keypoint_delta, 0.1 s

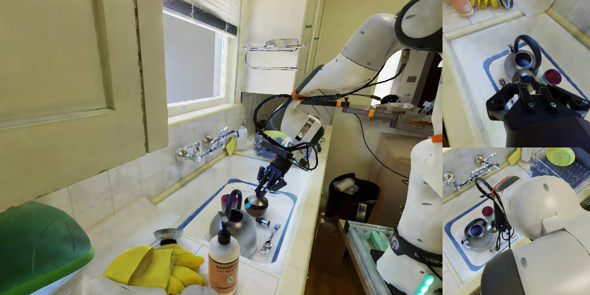R 164 433 726, -58 76 -29, -49 -4 87, 27. Camera 636, 1 33 94, 100 -3 0

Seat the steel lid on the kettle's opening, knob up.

R499499452468497558504500515
